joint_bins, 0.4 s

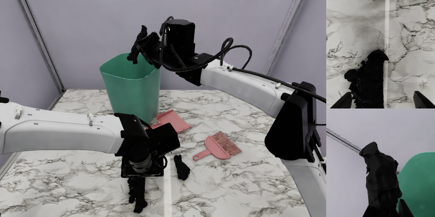R joints 44 134 133 -1 0 56, 499 76 355, 72 69 -3, 37 -43 -83, 27. L joints -65 114 85 -53 -15 -66, 212 57 56, 30 1 -95, 3 -100 0, 74. Camera -90 -1 568, 77 -1 -64, 0 -100 1

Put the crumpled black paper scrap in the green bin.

128 128 128 128 128 128 0 128 128 129 128 128 128 203
